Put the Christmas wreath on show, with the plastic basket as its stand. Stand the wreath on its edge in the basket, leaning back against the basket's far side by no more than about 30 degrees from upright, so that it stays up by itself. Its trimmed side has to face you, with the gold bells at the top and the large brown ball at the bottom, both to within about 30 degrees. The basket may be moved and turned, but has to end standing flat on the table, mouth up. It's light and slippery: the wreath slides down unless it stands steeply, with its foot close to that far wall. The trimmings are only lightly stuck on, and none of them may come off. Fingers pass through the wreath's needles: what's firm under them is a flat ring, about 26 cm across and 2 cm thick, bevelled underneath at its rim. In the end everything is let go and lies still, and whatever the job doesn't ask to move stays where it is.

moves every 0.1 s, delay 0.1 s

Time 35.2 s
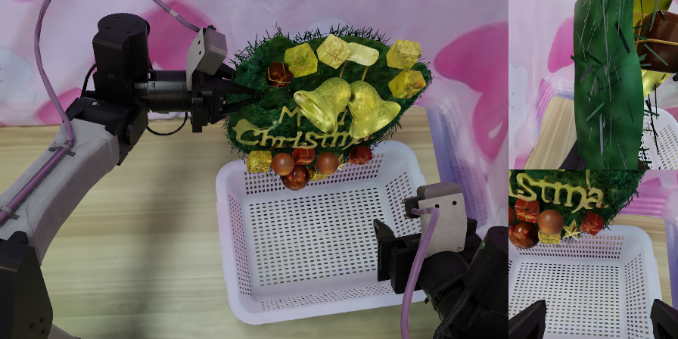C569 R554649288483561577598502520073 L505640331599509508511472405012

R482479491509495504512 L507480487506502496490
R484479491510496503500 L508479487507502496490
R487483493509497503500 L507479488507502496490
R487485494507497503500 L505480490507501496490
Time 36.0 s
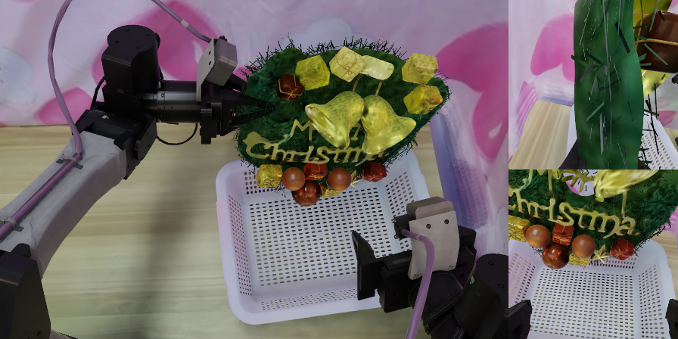C569 R547643283477554581597503525089 L508639325600507504506468405012

R495488497506499501500 L503481495508500497490
R497490498505500501500 L501483497508499497490
R498491499505500501500 L500484498507499497490
R497492499505499501500 L500484498507499497490
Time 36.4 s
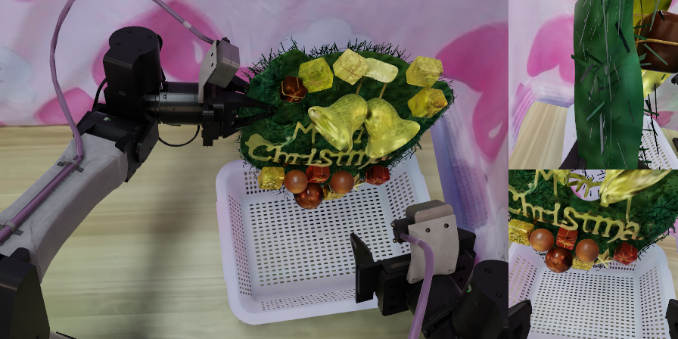C569 R546642283477553582597503525089 L509639324600506503505468405012

R498491499505499501500 L500483498508499497490
R498491499505499501500 L500485499507499498490
R497493500504499501500 L500490500505499498490
R497494501503498501500 L501496502
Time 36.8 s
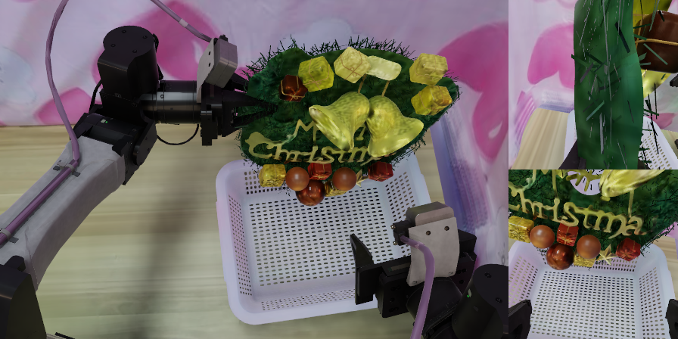C569 R546641282477552582597503525089 L509635324600504504505473404012

R497495501503498501500 L501501503
R498496502 L501503502
R499496502 L500504502
R499498502 L500504502
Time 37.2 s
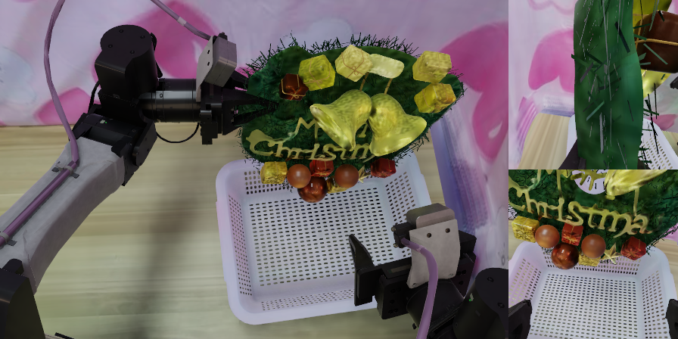C569 R546640282475550583596504527089 L509633323600503503504475403012

L500504503
L500503502
L500503502
R501502500 L500503502
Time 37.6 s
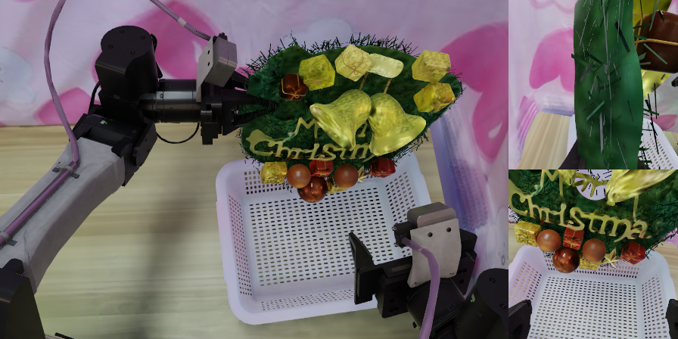C569 R545639282475548584596503527089 L509634324600503504505475403012

R501502500 L500502501
R501502500 L500502501
R500502499 L500502501
R500502500 L500502501
R500502500 L500502501
R500502500 L500502501
R500502500 L500502501
R500502499
L500502501
L498516499500499500490
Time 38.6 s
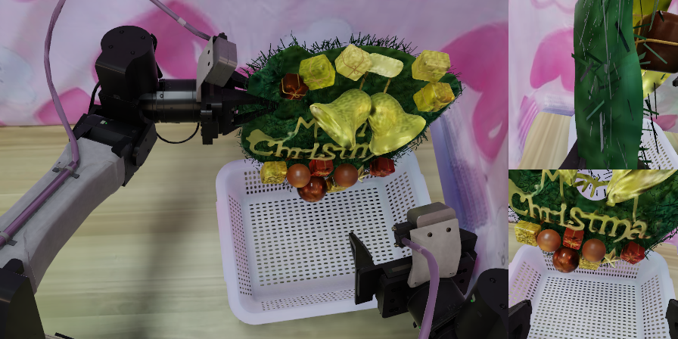C569 R546639282475548584596503527089 L509634324600503505505475403012

R500502500 L497531498500498500490
R500502500 L496535498
L496536499502497499490
L496532500505496497490
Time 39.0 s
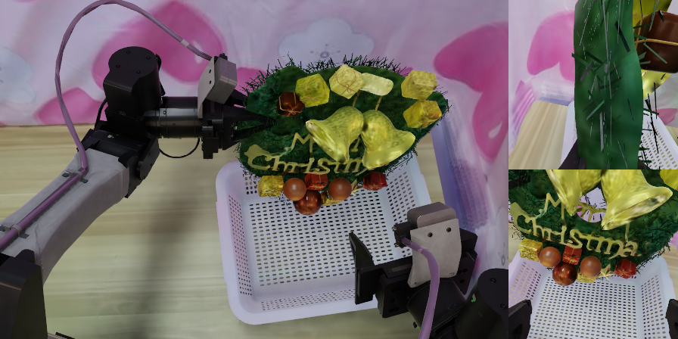C569 R546639282475548584596503527089 L508646322600505505507470405012

L496525500507496497490
L496527503507496497490
R500502500 L496527505508496496490
L496518505508497497490
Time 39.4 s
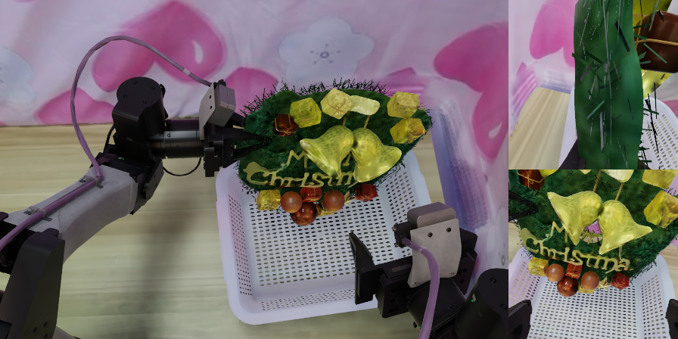C569 R546639282475548584596503527089 L508658321600504508509471405012

L497518508507498497490
L497515511507499497490
L500510518507502497490
L502506521505505498490
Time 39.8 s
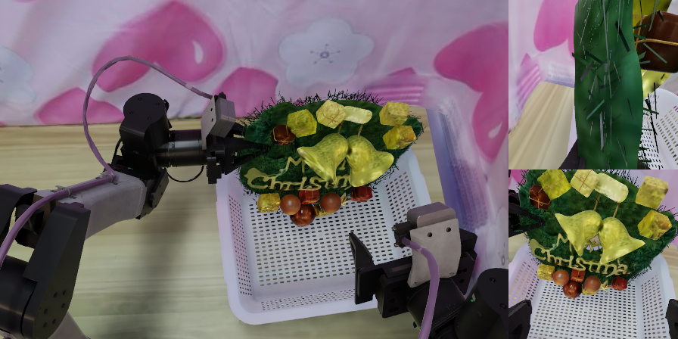C569 R546640282475548584596503527089 L508666322599504509510472405012

L506495524506509498490
L507492524506509498490
L504496516504507499490
L503499512502507499490
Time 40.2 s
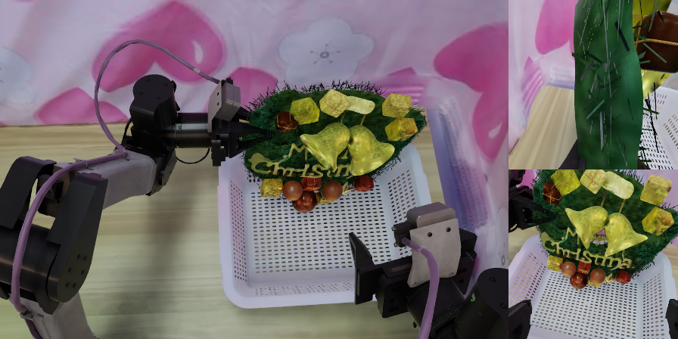C569 R546640282475549584596503527089 L510666330600502503503475403012

L503500510501508500490
L503499512501507500490
L502499511501506500490
L501501508501505500490
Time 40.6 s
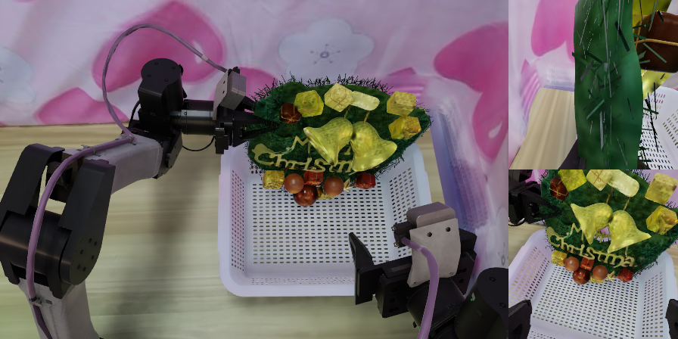C569 R546640282475549584596503527089 L512667333600502497497475403012

L500502507501505500490
L499504505501503500490
L498506503
L498508502
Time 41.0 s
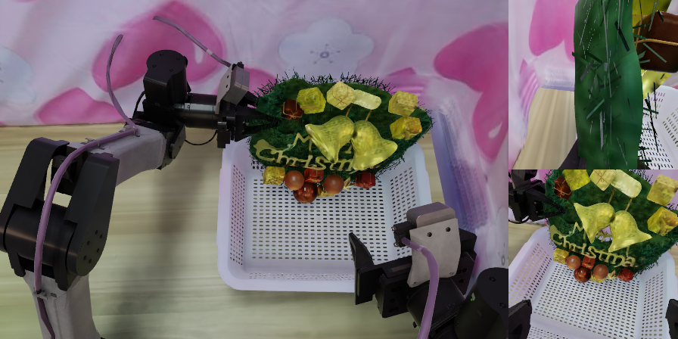C569 R546640282475549584596503527089 L513668335600502493494475403012

L498507502
L497505502
L497504502
L497504502
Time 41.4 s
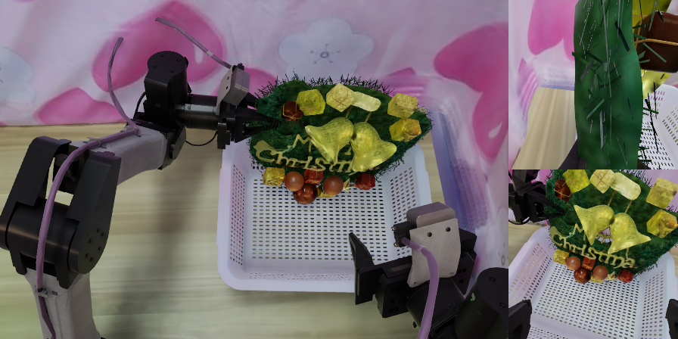C569 R546640282475549584596503527089 L513668335600502493493476403012

L497504502
L498504502
L498504503
L498503503
L498503503
L498503503
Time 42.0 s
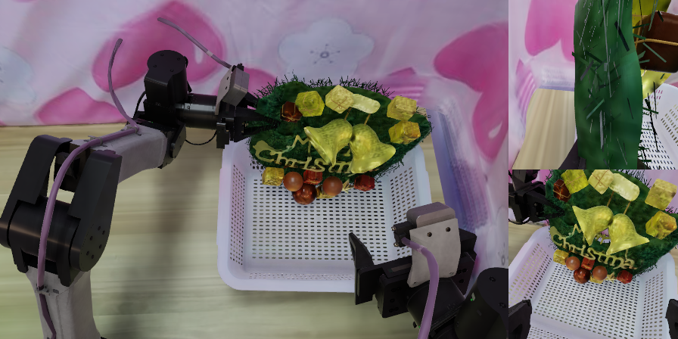C569 R546640282475549584596503527089 L512668335600501491491476403012

L499503503
L499503503
L499503503
L499503503
L500503502
L500503501
L500502501
L500502501
L500502501
L500502501
L500502501
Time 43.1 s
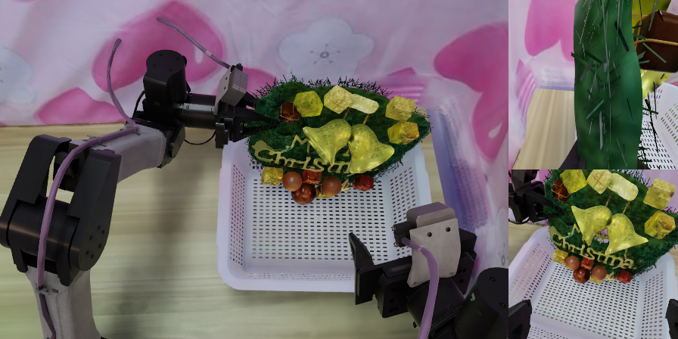C569 R546640282475549584596503527089 L512668335600501491491477403012

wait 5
L498499501500497500490
L495496501500495499490
L495498502500495499490
L495500503501495499490
L496500503501496500490
L497500503502497500490
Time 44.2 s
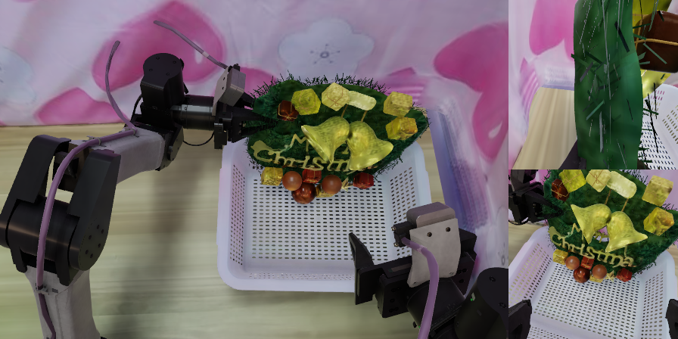C569 R546640282475549584596503527089 L511669335600501493494475403012

L497500502502497500490
L498499502502497500490
L498500502502498500490
L498499502502498500490
L498499502502498500490
L498499502502498500490
L499499500500499499490
L500498499498500499490
L500498499
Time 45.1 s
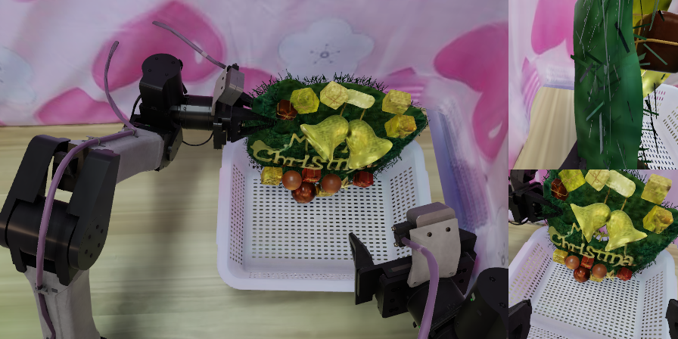C569 R546640282475549584596503527089 L511669336600500494495475403011

L501498499
L501498498
L501498498
L501498498
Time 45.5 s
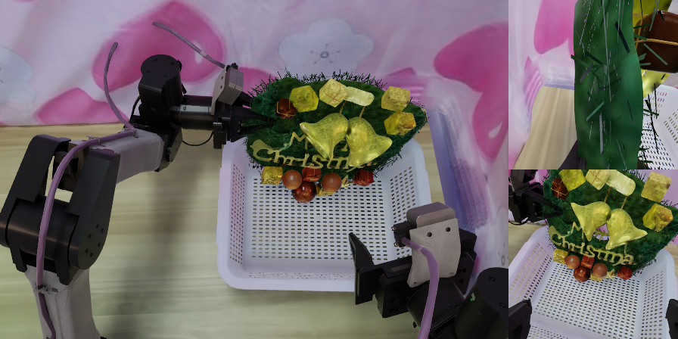C569 R546640282475549584596503527089 L511669336600500495496474404012

L501498497
L501498497
L501498497
L501498497
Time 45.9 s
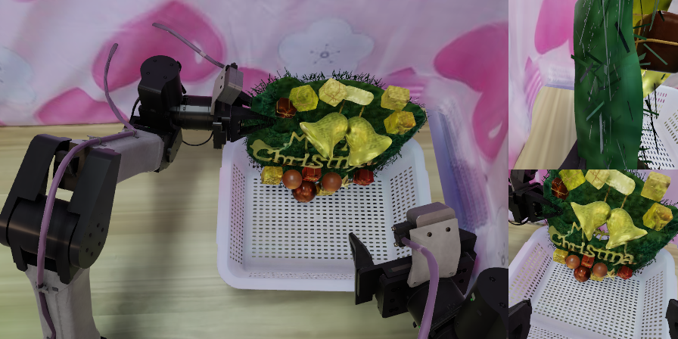C569 R546640282475549584596503527089 L511669336600500496496474404012

L501498497
L501498497
L501498497
L501498498
L501498498
L501498498
L501498499
L501498499
L500498499
L500498499
L501498499
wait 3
L500499500500500500514
L500499500
L500500500500500500509
hold
